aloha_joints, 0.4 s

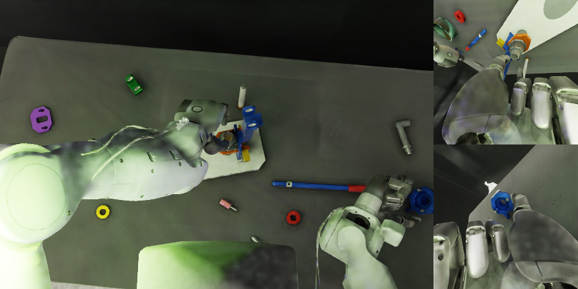R joints -8 -27 78 106 103 50 25, 338 -434 73, 4 -99 -16, -100 -4 1, 72, tips -60 -48 202, -59 -133 201, -29 -73 101, -9 -77 96, 10 -85 87. L joints 123 -6 -60 97 -30 -27 -23, 474 -12 138, 2 -24 -97, 100 7 0, 32, tips -46 75 196, -45 116 195, -23 80 98, -2 81 92, 15 86 84. Camera 175 2 1053, 28 0 -96, 0 -100 0
[2.151, -0.112, -1.047, 1.685, -0.524, -0.463, -0.393, 0.34, -0.046, 0.075, 0.196, -0.045, 0.116, 0.195, -0.023, 0.080, 0.098, -0.002, 0.081, 0.092, 0.015, 0.086, 0.084, -0.144, -0.473, 1.362, 1.844, 1.791, 0.875, 0.442, 0.77, -0.060, -0.048, 0.202, -0.059, -0.133, 0.201, -0.029, -0.073, 0.101, -0.009, -0.077, 0.096, 0.010, -0.085, 0.087]

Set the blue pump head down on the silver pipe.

[2.151, -0.112, -1.047, 1.685, -0.524, -0.463, -0.393, 0.37, -0.046, 0.076, 0.196, -0.045, 0.115, 0.195, -0.023, 0.080, 0.098, -0.002, 0.081, 0.092, 0.015, 0.086, 0.084, -0.157, -0.422, 1.447, 1.752, 1.834, 0.753, 0.343, 0.80, -0.060, -0.049, 0.202, -0.059, -0.133, 0.201, -0.029, -0.073, 0.101, -0.009, -0.077, 0.096, 0.010, -0.085, 0.087]
